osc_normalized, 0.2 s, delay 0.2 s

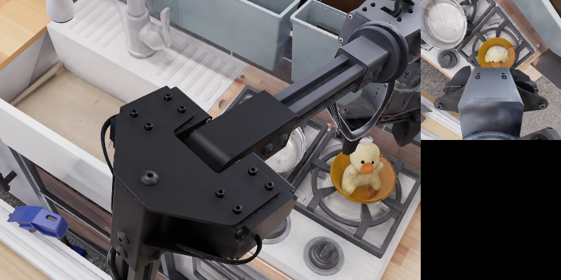R 340 -69 137, -1 -1 -100, 73 -68 0, 56. Camera -24 -111 602, 46 33 -83, 58 -81 0

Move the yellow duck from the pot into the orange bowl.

[-0.002, -0.001, -0.005, 0.000, 0.000, 0.000, -1.00]
